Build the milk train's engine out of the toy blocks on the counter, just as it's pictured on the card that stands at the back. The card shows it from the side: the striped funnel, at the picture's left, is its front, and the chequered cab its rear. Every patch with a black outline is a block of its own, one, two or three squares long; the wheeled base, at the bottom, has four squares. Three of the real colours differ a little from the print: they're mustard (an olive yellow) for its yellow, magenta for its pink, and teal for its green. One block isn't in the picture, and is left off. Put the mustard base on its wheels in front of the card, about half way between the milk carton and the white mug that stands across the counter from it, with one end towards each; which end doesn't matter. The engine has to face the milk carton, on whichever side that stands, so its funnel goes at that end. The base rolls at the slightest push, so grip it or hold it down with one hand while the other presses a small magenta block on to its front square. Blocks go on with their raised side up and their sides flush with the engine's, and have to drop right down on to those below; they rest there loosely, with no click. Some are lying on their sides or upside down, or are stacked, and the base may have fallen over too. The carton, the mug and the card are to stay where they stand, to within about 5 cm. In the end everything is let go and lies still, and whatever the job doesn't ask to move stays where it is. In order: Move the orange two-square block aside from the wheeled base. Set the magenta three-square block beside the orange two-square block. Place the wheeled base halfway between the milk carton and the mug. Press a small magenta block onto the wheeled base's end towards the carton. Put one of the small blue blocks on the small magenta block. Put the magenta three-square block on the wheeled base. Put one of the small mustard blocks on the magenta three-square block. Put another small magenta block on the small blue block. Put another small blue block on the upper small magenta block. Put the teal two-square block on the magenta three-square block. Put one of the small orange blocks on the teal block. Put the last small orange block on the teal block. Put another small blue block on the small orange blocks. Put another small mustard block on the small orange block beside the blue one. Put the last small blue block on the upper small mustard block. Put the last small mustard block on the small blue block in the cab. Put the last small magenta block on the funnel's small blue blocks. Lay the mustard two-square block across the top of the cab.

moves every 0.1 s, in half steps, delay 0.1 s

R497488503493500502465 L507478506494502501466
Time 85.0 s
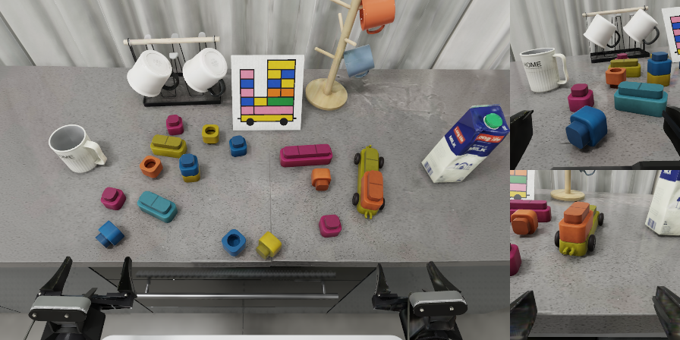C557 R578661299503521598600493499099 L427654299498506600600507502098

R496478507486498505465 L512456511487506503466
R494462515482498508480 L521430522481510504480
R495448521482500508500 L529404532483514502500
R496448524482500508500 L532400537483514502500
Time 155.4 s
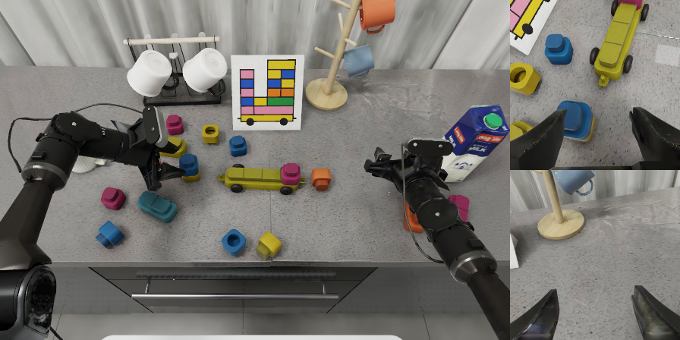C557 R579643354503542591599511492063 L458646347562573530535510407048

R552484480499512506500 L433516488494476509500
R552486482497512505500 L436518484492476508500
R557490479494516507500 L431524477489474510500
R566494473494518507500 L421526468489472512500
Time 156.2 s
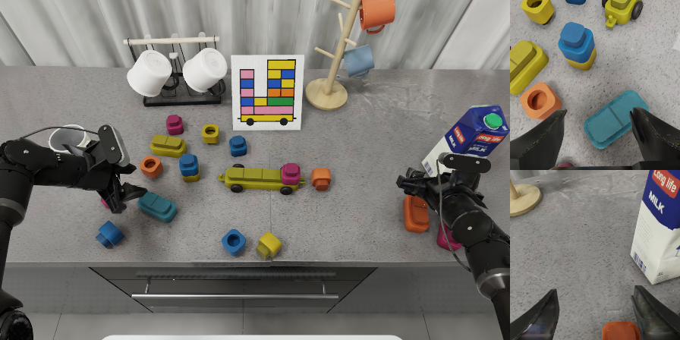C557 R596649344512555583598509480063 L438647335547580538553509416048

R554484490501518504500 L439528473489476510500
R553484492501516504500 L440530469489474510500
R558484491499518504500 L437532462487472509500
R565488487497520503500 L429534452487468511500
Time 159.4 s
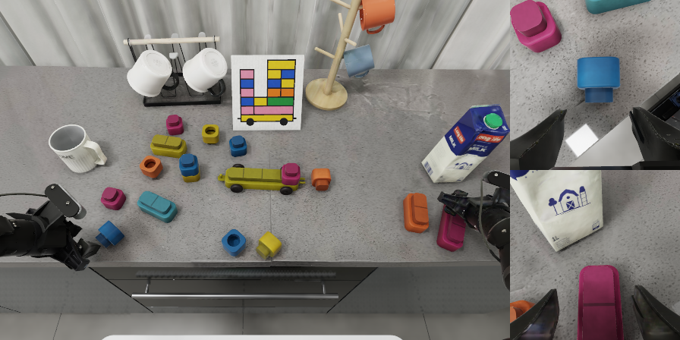C557 R619659334528569566590505457063 L416660310523591535580503440044

L495548519500498500495
L507556512497502497500
L517548504495504495500
L524540502496504493500
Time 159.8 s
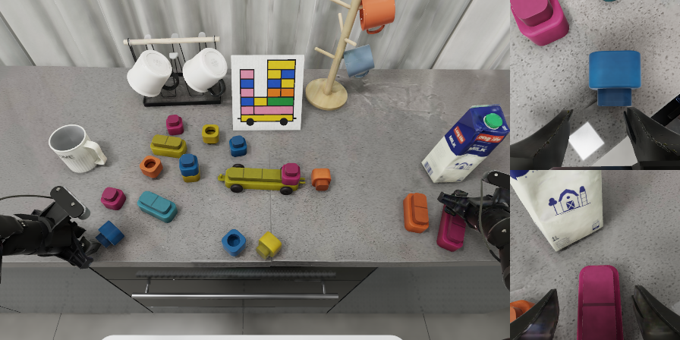C557 R619659334528569566590505457063 L414669312522591534580503440039

L521528499498504493500
L518520500
L516518500
L515510499
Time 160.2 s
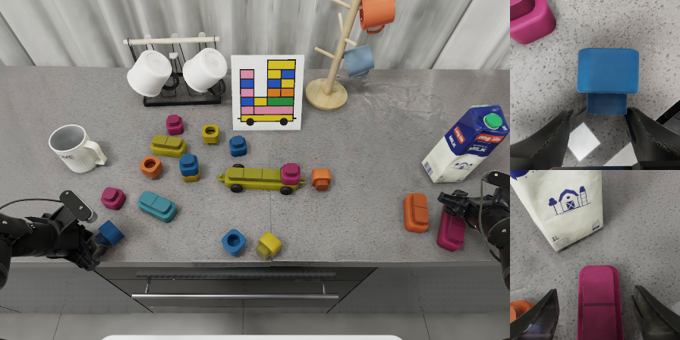C557 R619659334528569566590505457063 L416672312524591533579501439039

L513504497
L513502497
L513502497
L513502499
L513500499
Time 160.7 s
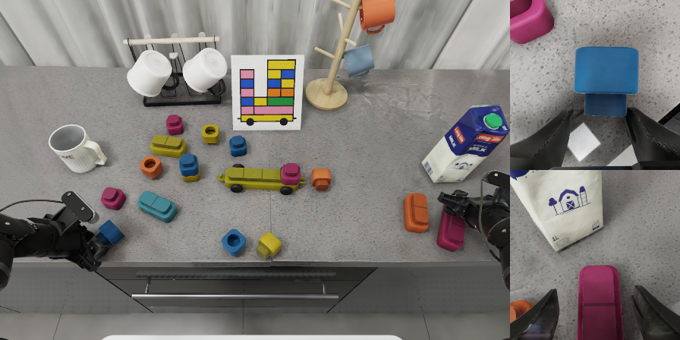C557 R619659334528569566590505457063 L416673312524591533579501439039

L509500498
L507500498
L504500499
hold
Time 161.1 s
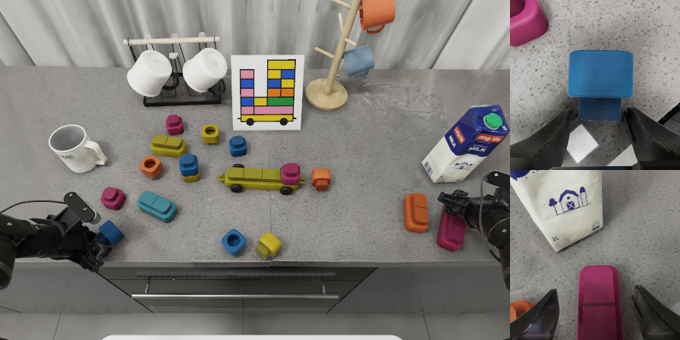C557 R619659334528569566590505457063 L418673312525591532579500439039

L500498500500500500461
L500498500500500500461
L500498500500500500477
L498498500500500500478
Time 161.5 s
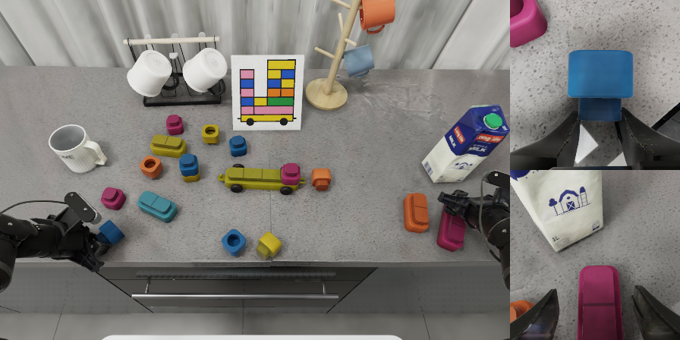C557 R619659334528569566590505457063 L418673312525591532579500439023

L498498500500500500478
L498498501500500500478
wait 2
L500476502
L500452502
L503446505500512510490
L503452505498524518490
L506464510496534526490
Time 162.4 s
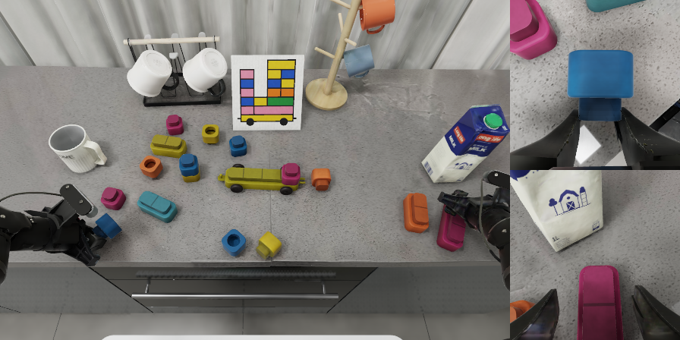C557 R619659334528569566590505457063 L418666314524592532575503434023

L505470514497538528490
L505474520499538531490
L503478523498538533490
L504478528500540533490
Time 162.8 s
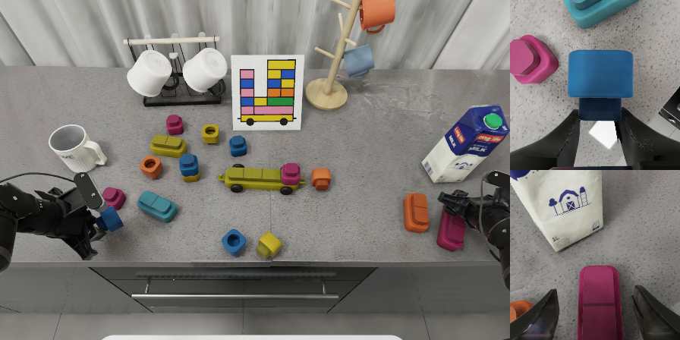C557 R619659334528569566590505457063 L420660317516595528558513420023

L503478530502540535490
L504476534504540536490
L504476536504540536490
L505474540506540536490
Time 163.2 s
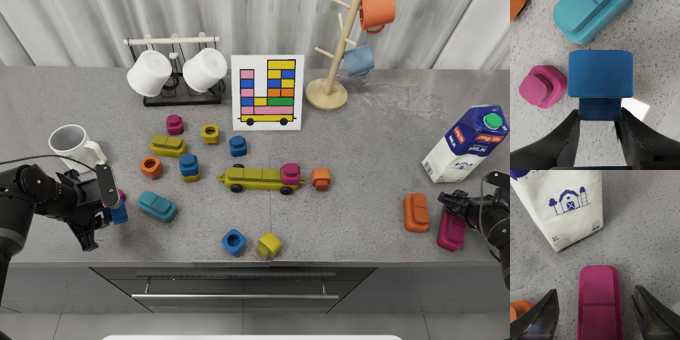C557 R619659334528569566590505457063 L423656322507596526536522409023

L506472543507540537490
L508472545509540539490
L509470546509540539490
L511468548510540542490
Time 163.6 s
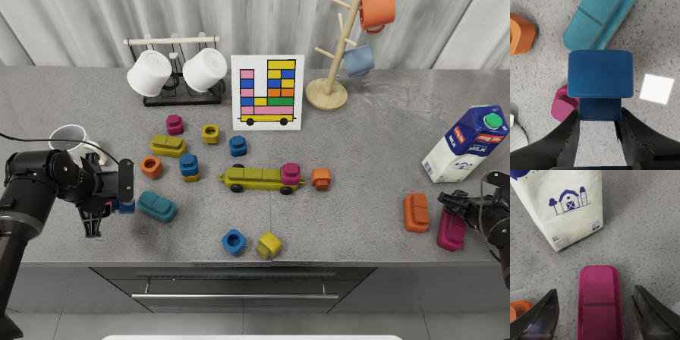C557 R619659334528569566590505457063 L427653329498596528511528405023

L512466550512542542490
L516464553512542542490
L517460556514540545490
L523458557516540545490
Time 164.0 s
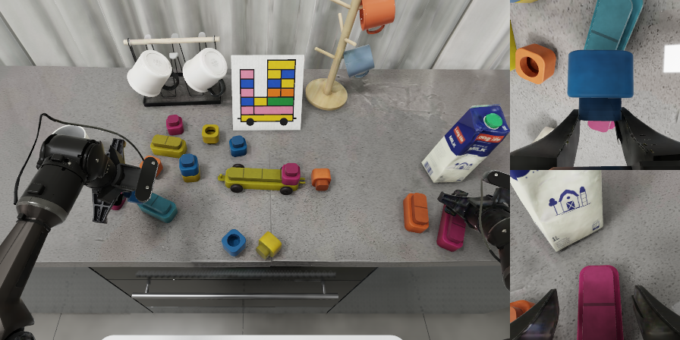C557 R619659334528569566590505457063 L432649336489594533483531406023

L527456558518540544490
L534454556519540542490
L540452557521542542490
L546450555523540543490
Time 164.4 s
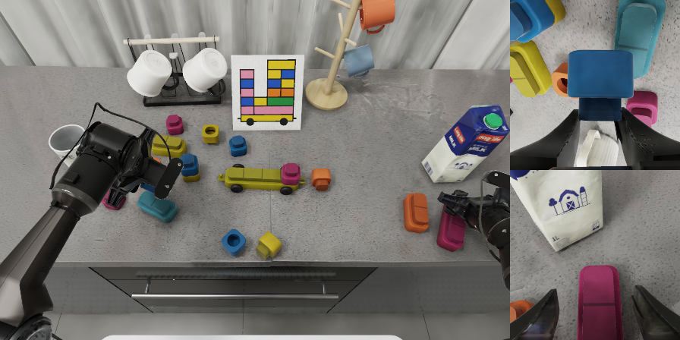C557 R619659334528569566590505457063 L441646343482589541457530415023

L551446554525540543490
L554444550527540542490
L557442547527538540490
L536446538525528531490
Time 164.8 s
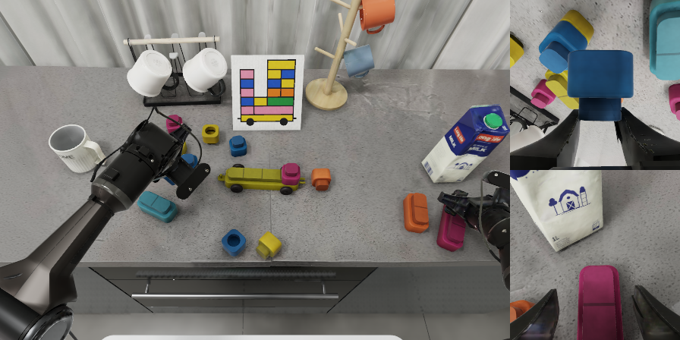C557 R619659334528569566590505457063 L454644349478583550435526429023

L539444536526526529490
L547440536529528532490
L541440533528526527490
L548438530530526528490
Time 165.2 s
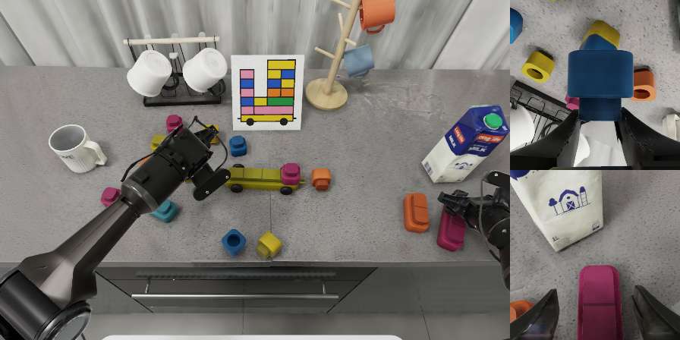C557 R619659334528569566590505457063 L464642352477578558423522440023

L555434530532528528490
L551434527533526526490
L556434522535528527490
L563430521537528525490
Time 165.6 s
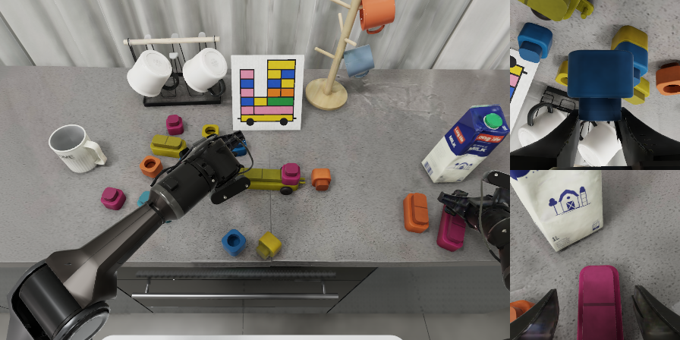C557 R619659334528569566590505457063 L474641353478573565414517452023

L565428522537530524490
L570426517538530522490
L573424514540530522490
L576422508542530521490
